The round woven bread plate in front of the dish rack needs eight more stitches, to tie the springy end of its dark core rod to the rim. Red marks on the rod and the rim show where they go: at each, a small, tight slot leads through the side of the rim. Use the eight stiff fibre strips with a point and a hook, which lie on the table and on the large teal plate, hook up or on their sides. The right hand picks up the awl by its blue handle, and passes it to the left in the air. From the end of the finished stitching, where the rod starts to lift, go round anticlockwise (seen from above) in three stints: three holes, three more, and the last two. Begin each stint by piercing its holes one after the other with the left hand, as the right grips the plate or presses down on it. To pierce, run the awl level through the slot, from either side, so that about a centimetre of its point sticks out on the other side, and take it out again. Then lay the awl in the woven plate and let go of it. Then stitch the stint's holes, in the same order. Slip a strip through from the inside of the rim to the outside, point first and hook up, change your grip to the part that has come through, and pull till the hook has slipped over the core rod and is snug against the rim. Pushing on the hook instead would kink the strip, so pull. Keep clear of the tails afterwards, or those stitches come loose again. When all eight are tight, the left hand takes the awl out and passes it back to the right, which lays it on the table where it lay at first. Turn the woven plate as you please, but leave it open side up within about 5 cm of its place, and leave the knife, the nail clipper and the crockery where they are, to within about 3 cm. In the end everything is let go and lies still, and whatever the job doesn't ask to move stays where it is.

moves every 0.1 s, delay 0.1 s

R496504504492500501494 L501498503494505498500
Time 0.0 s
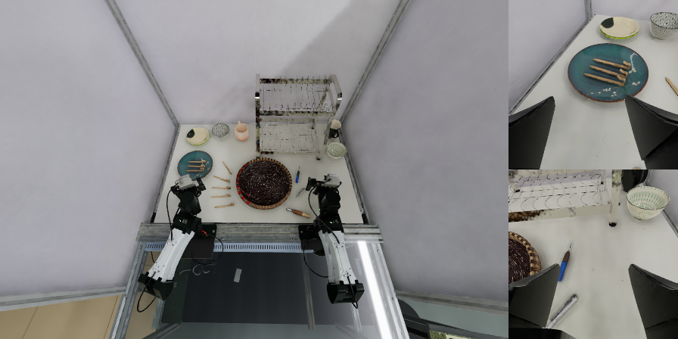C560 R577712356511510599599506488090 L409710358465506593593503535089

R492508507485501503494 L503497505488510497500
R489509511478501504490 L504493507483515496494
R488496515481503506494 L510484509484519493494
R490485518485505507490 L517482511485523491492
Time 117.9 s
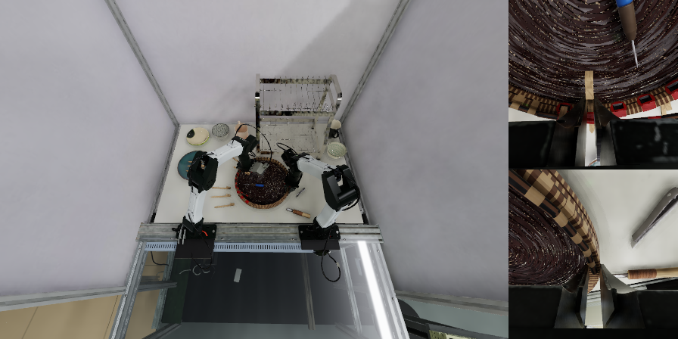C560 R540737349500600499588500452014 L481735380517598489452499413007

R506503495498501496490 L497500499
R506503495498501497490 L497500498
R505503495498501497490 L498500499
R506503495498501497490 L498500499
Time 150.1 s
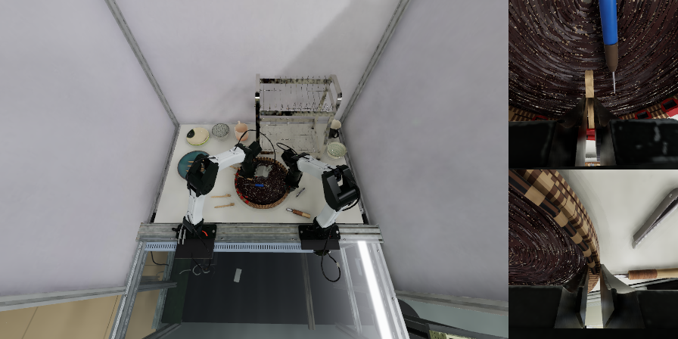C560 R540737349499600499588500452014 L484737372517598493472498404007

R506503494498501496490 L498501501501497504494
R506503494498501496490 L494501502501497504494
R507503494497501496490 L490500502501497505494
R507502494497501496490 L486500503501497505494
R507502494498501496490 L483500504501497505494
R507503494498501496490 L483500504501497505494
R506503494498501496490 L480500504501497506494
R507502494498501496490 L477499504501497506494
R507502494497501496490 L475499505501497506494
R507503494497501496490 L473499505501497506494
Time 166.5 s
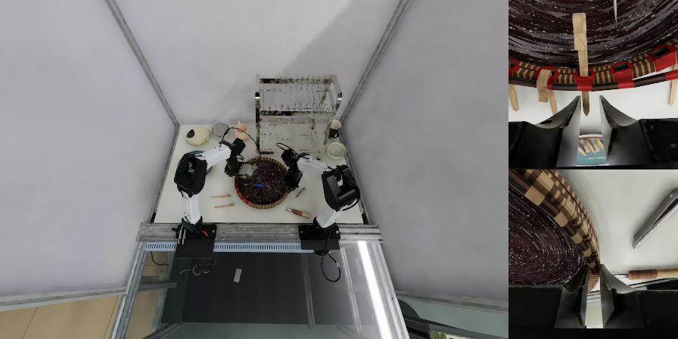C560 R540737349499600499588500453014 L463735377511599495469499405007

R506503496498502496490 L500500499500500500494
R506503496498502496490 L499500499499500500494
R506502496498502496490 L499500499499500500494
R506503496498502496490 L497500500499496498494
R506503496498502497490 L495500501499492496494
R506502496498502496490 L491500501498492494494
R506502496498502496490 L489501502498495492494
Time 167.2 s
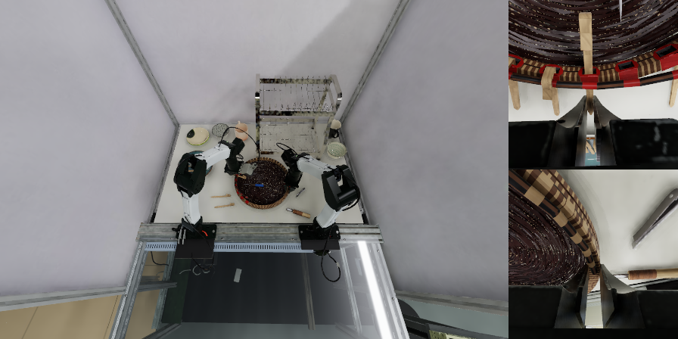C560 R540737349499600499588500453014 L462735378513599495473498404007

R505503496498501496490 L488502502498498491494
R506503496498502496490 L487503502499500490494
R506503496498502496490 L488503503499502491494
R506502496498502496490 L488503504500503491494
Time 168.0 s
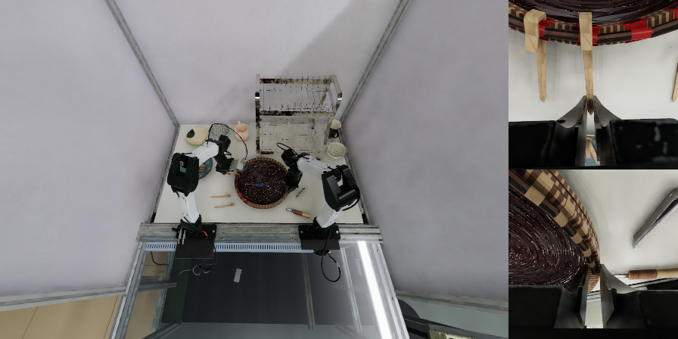C560 R540737349499600499588500452014 L453736380526596491478497403007

R506503496498501496490 L489501503502503498494
R506503496498501496490 L487501503
R506502496498501496490 L484500503
R506502496498501496490 L486501502
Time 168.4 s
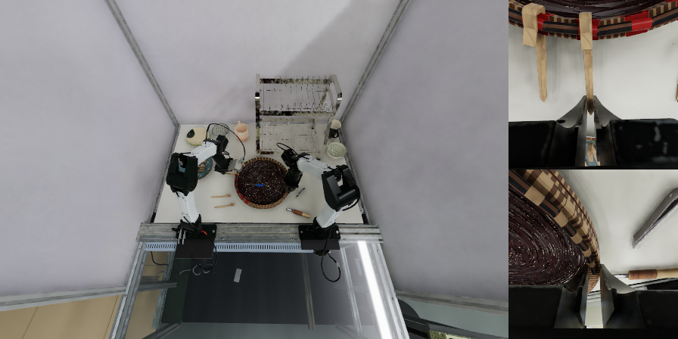C560 R540737349499600499588500452014 L451736380528595490476497403007

R506503496498501496490 L486502502
R506502496498501496490 L486502502
R507502496498502496490 L486501502502500503494
R506502496498502496490 L486501502502500503494
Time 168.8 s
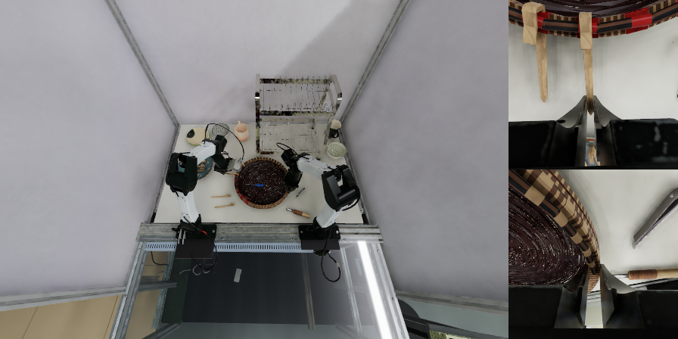C560 R540737349499600499588500452014 L451737380530595490475497403007

R507503496498502496490 L486501502502500503494
R506502496498502496490 L486501502502500503494
R506502496498502496490 L486501502502500503494
R506503496498502496490 L487501502502500504494
R507502496498502496490 L489501503501499504494
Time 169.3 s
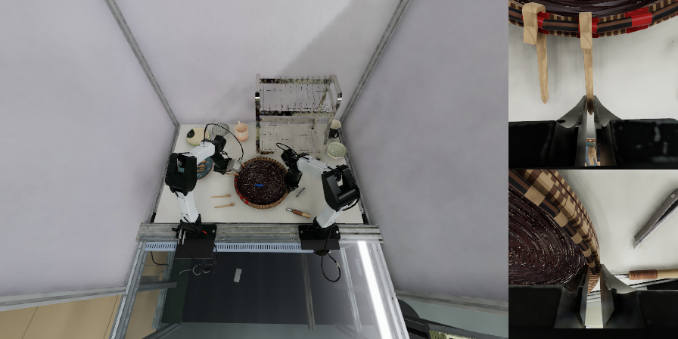C560 R540737350499600500588501453014 L451736380531594490475498403007

R507502495498502496490 L490501503501499504494
R507502495498502496490 L490501503501499504494
R507502495498502496490 L492501502501499504514
R507502495498502496490 L494501502501499504508
R507502495498502496490 L495501501501499504520
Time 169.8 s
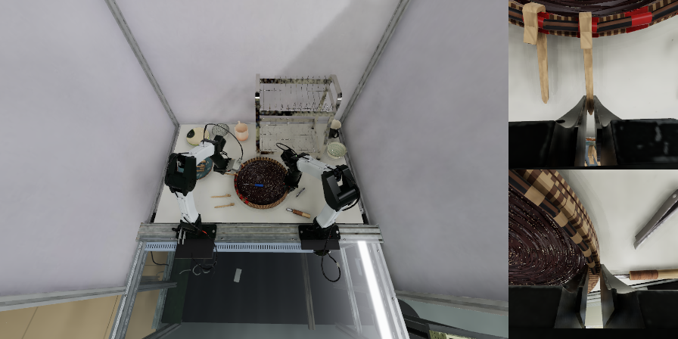C560 R539737350499600500588501453014 L448736381528596492476499403017

R507502495498502496490 L505502498500500501511
R507502495498502496490 L511494496499502499509
R507502495498502496490 L513485496
R507502495498502496490 L513476496
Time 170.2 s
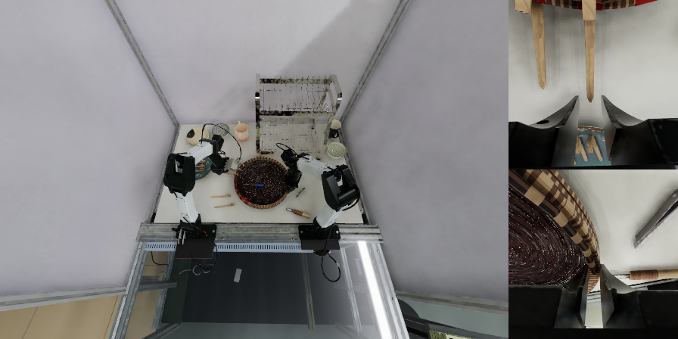C560 R539737350499600500588501453014 L446736381526596493477499403027

R508502495498502496490 L515469498
R508502495498502496490 L519463499
R507502495498501496490 L523462495
R507502495498501496490 L535471489498500497500
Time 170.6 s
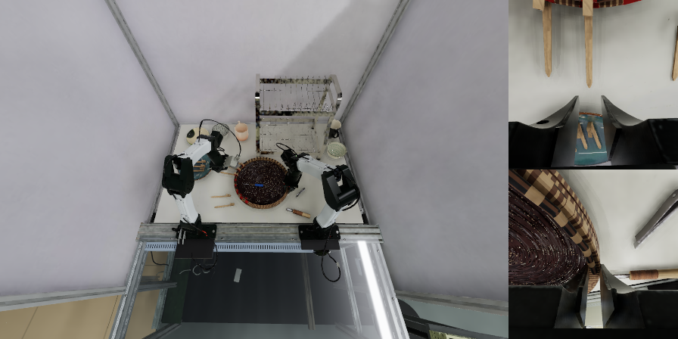C560 R539737350499600500588501453014 L446726382526596494477500403027

R508502495498501496490 L547481483498499497500
R507502495498501496490 L544491483497498497500
R507502495498501496490 L546497484497497497500
R507502495498501496490 L547501485498495496500
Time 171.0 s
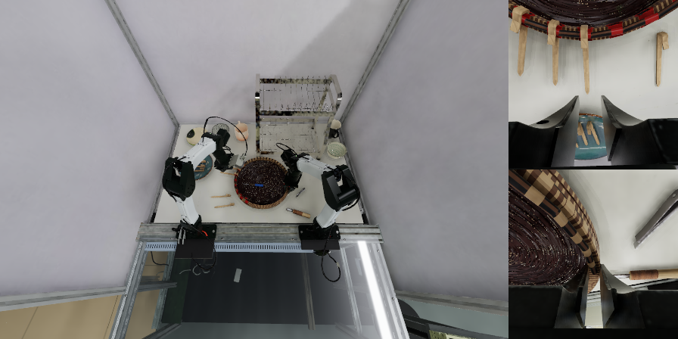C560 R539737350499600500588501453014 L457721377526596492475499403027

R508502495498501496490 L549502486499495495500
R508502495498502496490 L555503485500495495505
R507502495498502496490 L558505484500495494505
R507502495498501496490 L555506485499494495500
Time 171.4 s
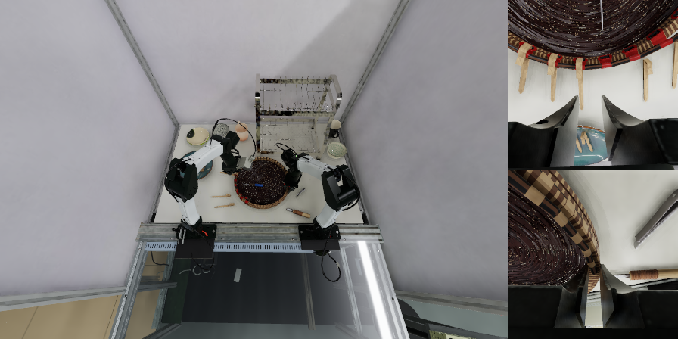C560 R539737350499600500588501453014 L467721372526596493479498402031

R508502495498501496490 L555507485499494495500
R508502495498501496490 L554509485499494495500
R508502495498501496490 L553510487499495495500
R507502495498501496490 L544510491499496495500
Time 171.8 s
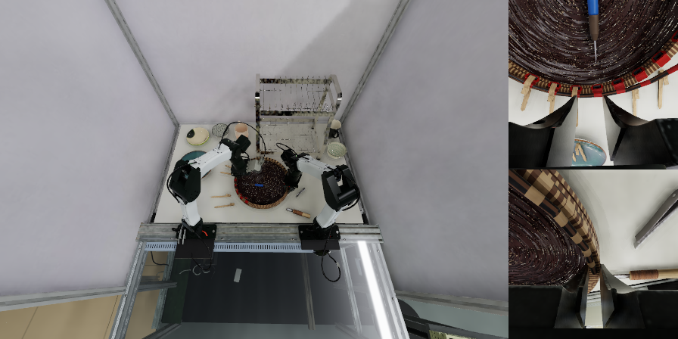C560 R539737350499600500588501453014 L479721366528596494483499401032

R507502495498501496490 L540511493498496496505
R507502495498501496490 L537511495498496496505
R508502495498501496490 L537511496498497497500
R508502495498501496490 L537509497499498496500
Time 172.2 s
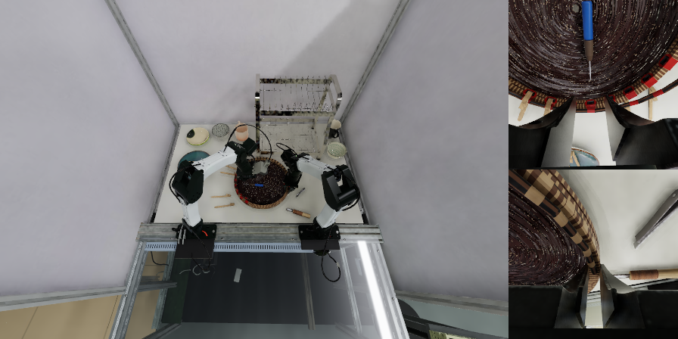C560 R539737350499600500588501453014 L484722364529596495487498401036

R507502495498501496490 L536508497500499496500
R507502495498501496490 L533508497500500496500
R507502495498501496490 L531508498500500496500
R508502495498501496490 L531508498499500496500
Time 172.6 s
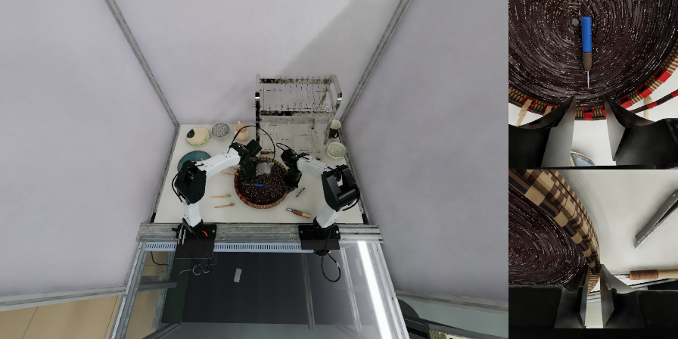C560 R539737350499600500588501453014 L488723362529595495489499401036

R507502495498501496490 L532508498499500496500
R507502495498501496490 L530507498499500496500
R507502495498501496490 L528508498500501496500
R508502495498501496490 L524508499500501496500
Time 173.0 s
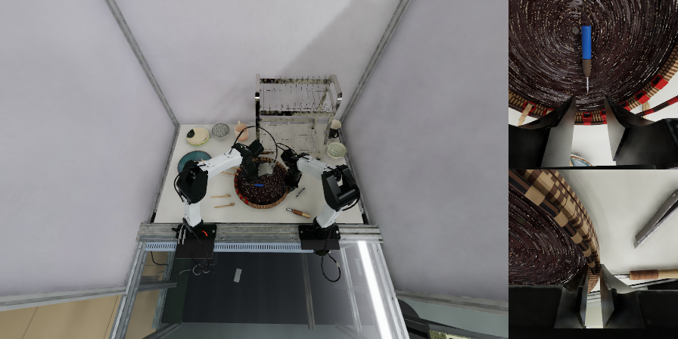C560 R539737350499600500588501453014 L490723362530595495490498401036

R508502495498501496490 L523508500500501496500
R508502495498501496490 L522508499499501497500
R508502495498501496490 L521508499499501497500
R507502495498501496490 L519507499499502497500
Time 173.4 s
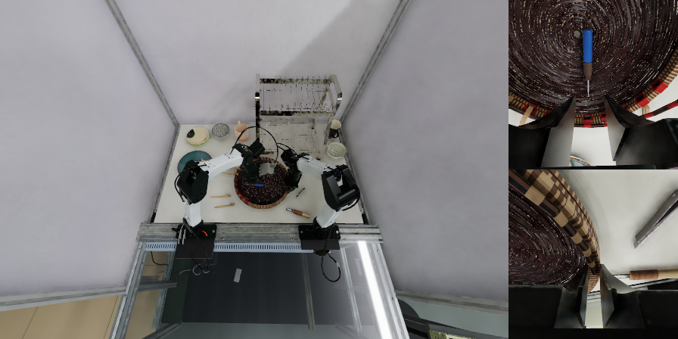C560 R539737350499600500588501453014 L493724362530595496490499401036

R507502495498501496490 L514503499499501497500
R508502495498501496490 L508499500
R508502495498501496490 L505497499
R507502495498501496490 L503498498
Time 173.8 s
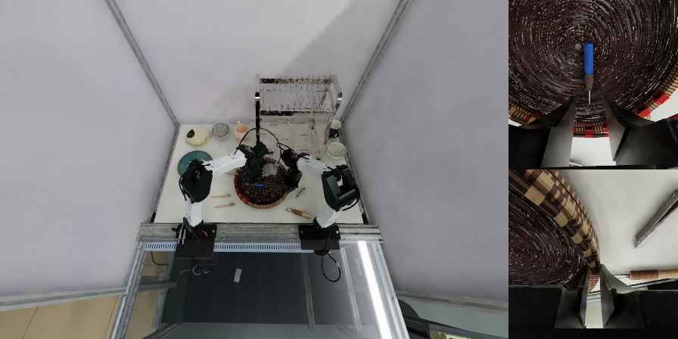C560 R539737350499600500588501453014 L496725362532595496489499401036

R507502495498501496490 L500500497
R507502495498501496490 L499500498
R507502495498501496490
R508502495498501496490
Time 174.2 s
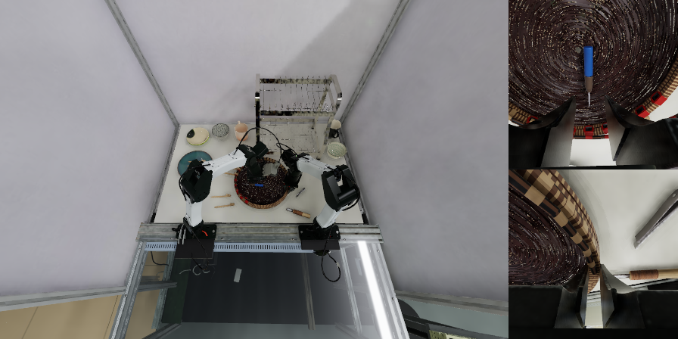C560 R539737350499600500588501453014 L496725362533594495489498401036

R508502495498501496490
R507502495498501496490
R507502495498501496490
R508502495498501496490
R508502495498501496490
R507502495498501496490
R507502495498501496490
R507502495498501496490
R508502495498501496490
R508502495498501496490 L497512501
R508502495498501496490 L496523502500501500500
R507502495498501496490 L494532503
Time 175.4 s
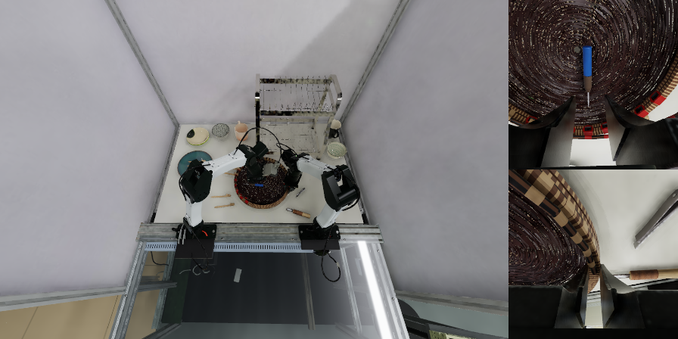C560 R539737350499600500588501453014 L496726361533594495489498401036

R508502495498501496490 L494536503
R507502495498501496490 L497530505
R508502495498501496490 L499525507
R508502495498501496490 L500521507502501498500
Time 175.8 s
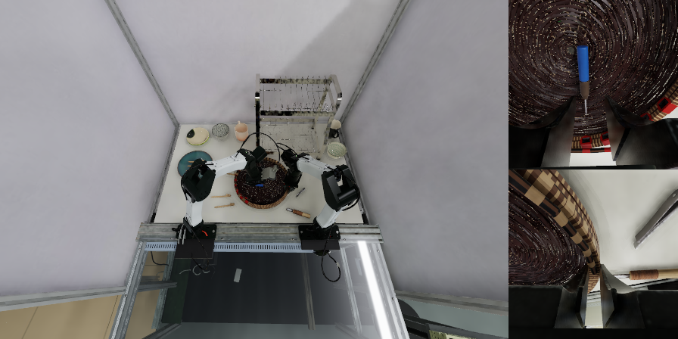C560 R539737350499600500588501453014 L495733361531595493488497401036

R507502495498501496490 L499518505
R507502495498501496490 L498518504
R508502495498501496490 L498518503
R508502495498501496490 L498517503
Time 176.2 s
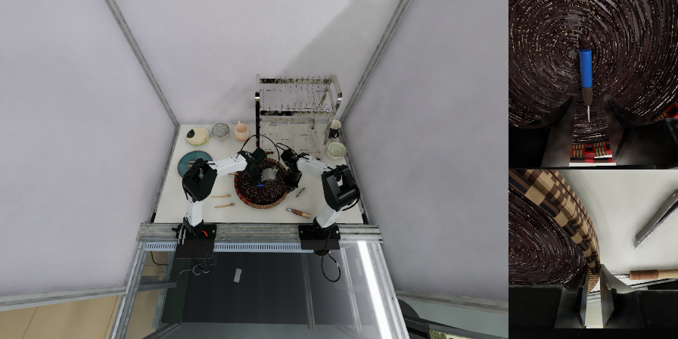C560 R539737350499600500588501453014 L495736362533594494487499401036

R508502495498501496490 L498518502
R507502495498501496490 L497518502
R507502495498501496490 L497518502
R508502495498501496490 L497515501
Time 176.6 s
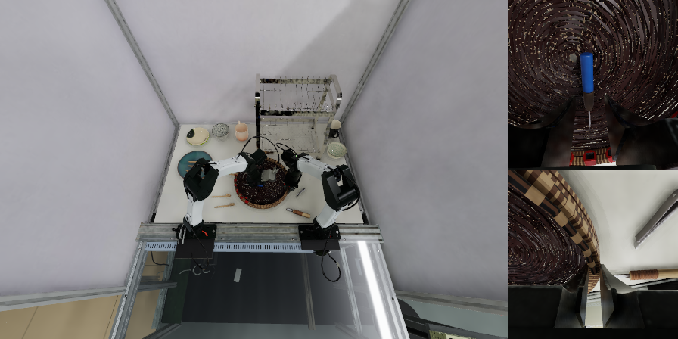C560 R539737350499600500588501453014 L495739362533594494487499401036

R508502495498501496490 L497512502
R508502495498501496490 L497509502
R508502495498501496490 L497509501
R507502495498501496490 L496509501
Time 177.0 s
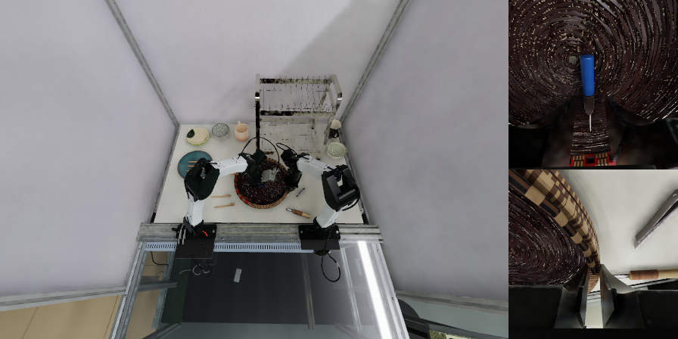C560 R539737350499600500588501453014 L495740362533594495487499401036

R507502495498501496490 L496509501
R507502495498501496490 L496508500
R508502495498501496490 L498505500
R508502495498501496490
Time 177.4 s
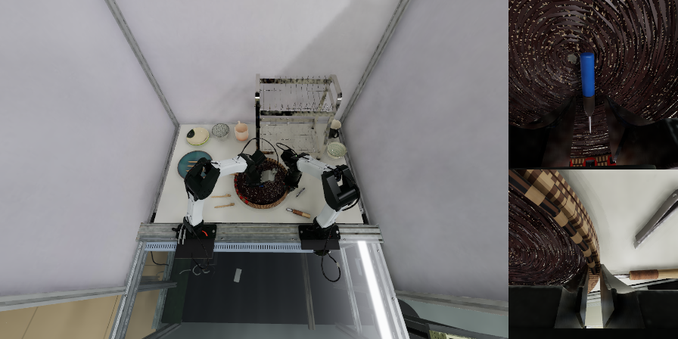C560 R539737350499600500588501453014 L494742362533594494487498401036

R508503495498501496490
R507502495498501496490
R507503495498501496490 L500501500500500500464
R508502495498501496490 L500501500500500500464
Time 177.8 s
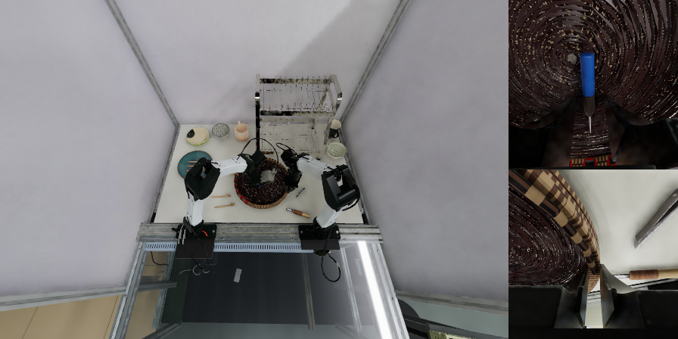C560 R539737350499600500588501453014 L495742362533594495487499401025

R508503495498501496490 L499501499499500501476
R508503495498501496490 L498501498499500501488
R508503495498501496490 L498501498499500501488
R507502495498501496490 L498501498499500501488
R508503495498501496490 L498501498
R508503495498501496490 L498501498
R507503495498501496490 L498493498
R507503495498501496490 L497484498
R508502495498501496490 L496478499
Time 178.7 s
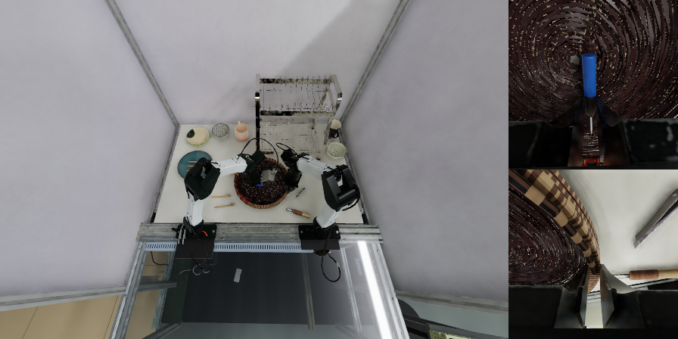C560 R539737350499600500588501453014 L495742363533594495487499401013

R508502495498501496490 L496471500499499500490
R504501498498501496490 L496470506501496497490
R501500500498501496490 L497469512503494493490
R501500500498501496538 L496472517505490490490
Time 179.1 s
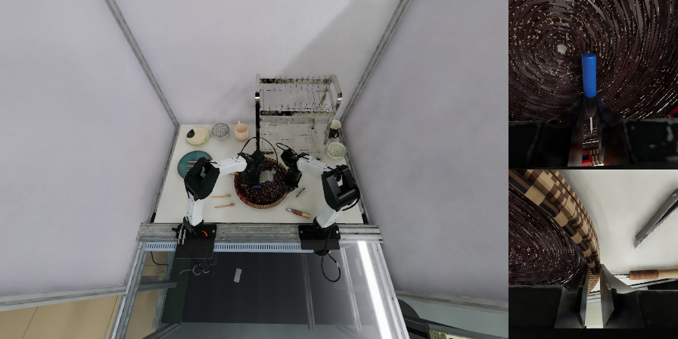C560 R539737350499600500588501453014 L491741361529595490489493401013

R502499501498502496538 L494474518506488488490
R502488501499502497533 L497478514505490489490
R498471501 L503481512505494491490
R496460504502500501500 L507482510505496494490
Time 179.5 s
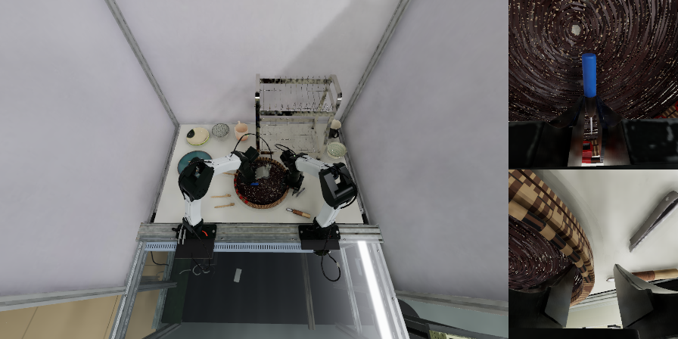C560 R541739349504600496588495452050 L488739363535593493496494400013

R495454509505499502500 L508483508505498495490
R496459514509494502500 L508483507505498495490
R498467517511489501500 L508483507505498495490
R498476521514484500500 L507484507505498495490
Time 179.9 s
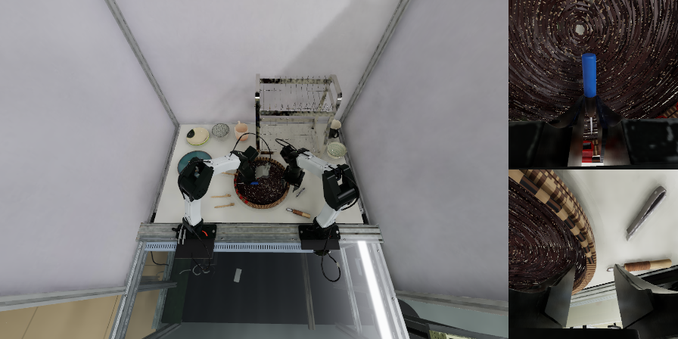C560 R541731352505600500589496454050 L488738364536593494498494400013

R498480526516480500500 L506486506505499496490
R496481531519478500500 L504491504503500497490
R494480537522476501500 L502498501
R493481539523476501500 L500503499
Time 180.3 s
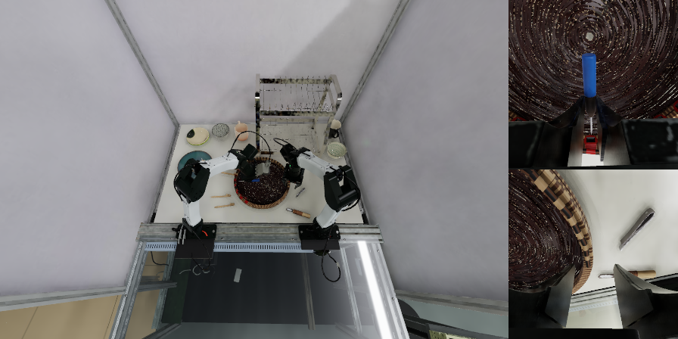C560 R543730356508599510595496469050 L490734366541591499499499400013

R493482539523476502500 L500503499
R494484538523476501500 L500503499
R494484537523475501500 L500503499
R494483539524475501500 L499503499
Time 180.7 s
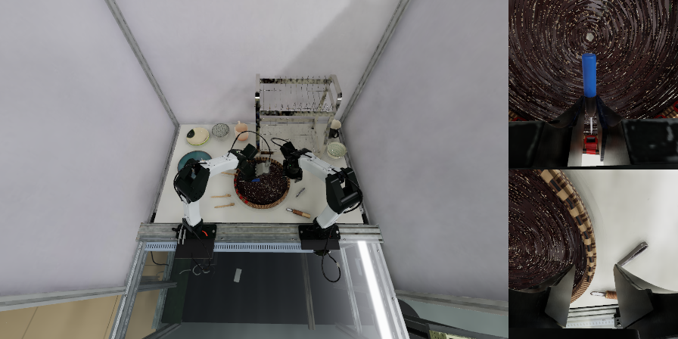C560 R544729363506597525599498486050 L490734366541591499499499400013

R493482541524476501500 L500503499
R493484540523478502500 L500503499
R492487538522481502500 L499503499
R493494531518486503500 L499503499
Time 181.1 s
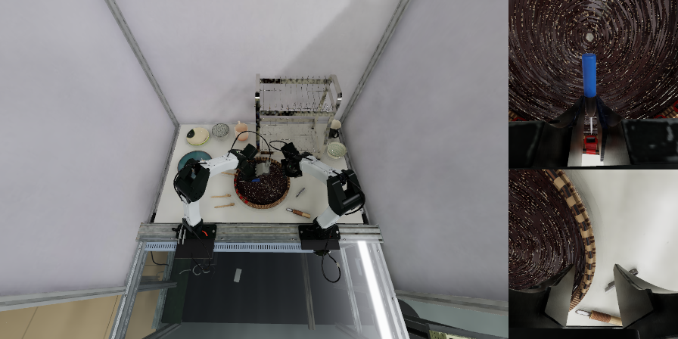C560 R544730370501592538600496507050 L490734366541591499499499400013

R492496525514490504500 L500503499
R490495522512493505500 L499503499
R490495520510495505500 L499502499
R489496517508497505500 L499503499
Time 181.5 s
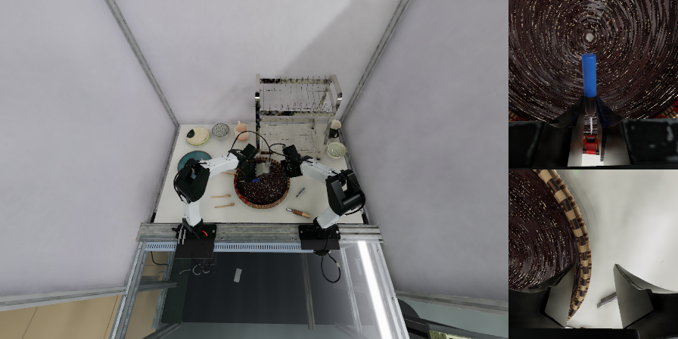C560 R545734374498589546599494515050 L490734366541591498499499400013

R490498514507497505500 L500502500
R490496513506498505500
R491496512506498504500
R490496513506498505500
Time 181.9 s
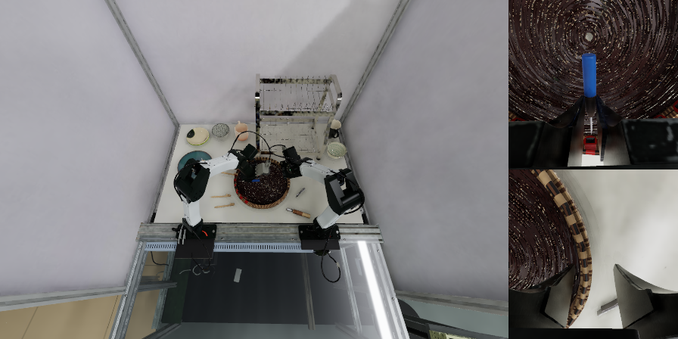C560 R544736374498589546599494515050 L490734366541591498499499400013

R491497512506498504500
R491496512505498504500
R491493512505498504500
R491490513506498504500
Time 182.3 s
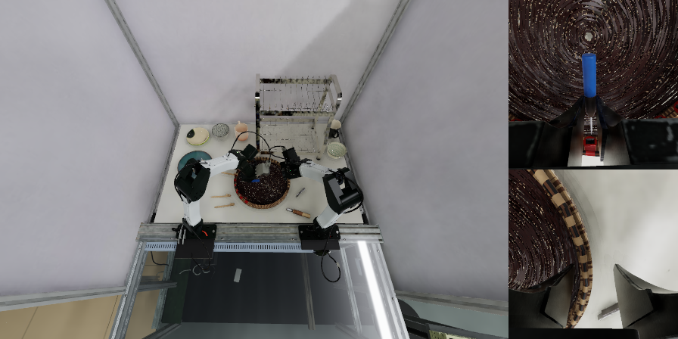C560 R544738374498588547599494515050 L490735366540591498499498400013

R491490512505498504500
R491490511505498504500
R491490511505498504500
R492490510505498504500
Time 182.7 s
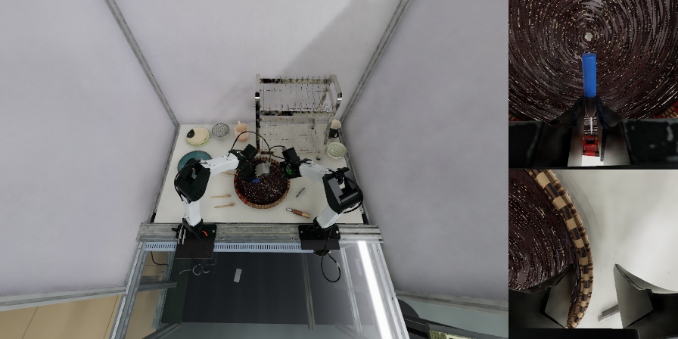C560 R544738375497588548599494515050 L490735366540591498499498400013

R493491509504498504500
R494492506503498503500
R495493504502499502500
R497494503
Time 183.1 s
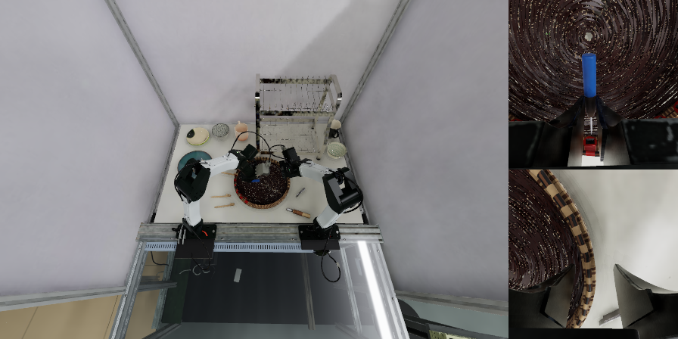C560 R543738376495587550598496517050 L490735366540591498499498400013

R498494503
R498494503
R498494503
R499496502
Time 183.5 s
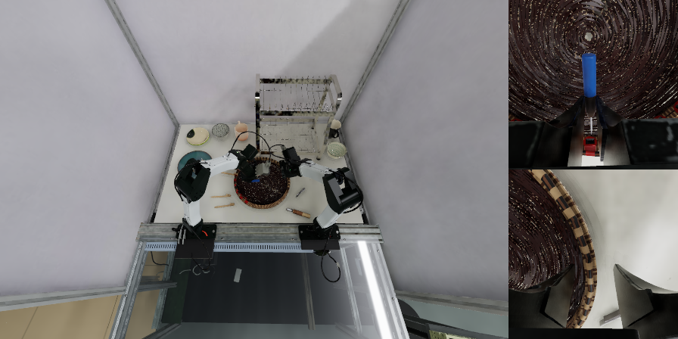C560 R542737377494586550598496517050 L490735366540591498499498400013

hold
hold
R501501498
R501501498
R501501498
R501501498
R501501498
R501501499
R501501499
R502501499
R501501499
R501501499
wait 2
R500501500500500500460
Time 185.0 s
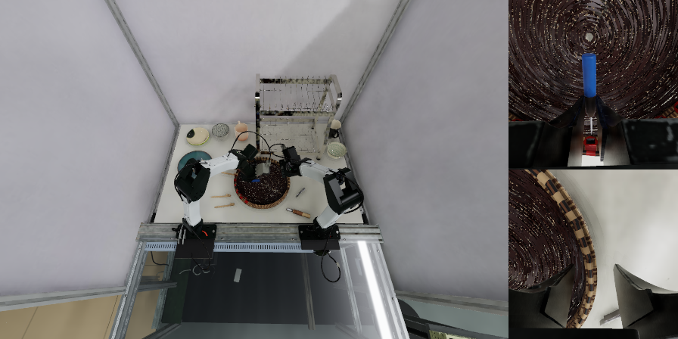C560 R542736377494586551598496517050 L490735366541591498499498400013

R500501500500500500460
R500501500500500500462
R501500500500500500486
R501500500500500500487
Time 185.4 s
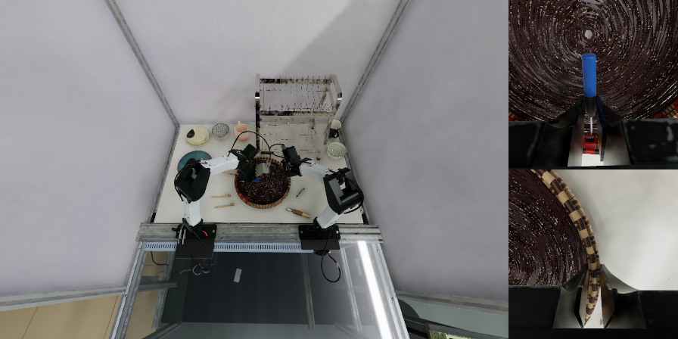C560 R542736377494586551598497517015 L490734366541591498499498400013

R501500500500500500487
R501503500
R501505500
R501505500
R501505500
R500504500
R501504500
R501504500
R500504500
R500504500
R500504500
R501504500
R501504499
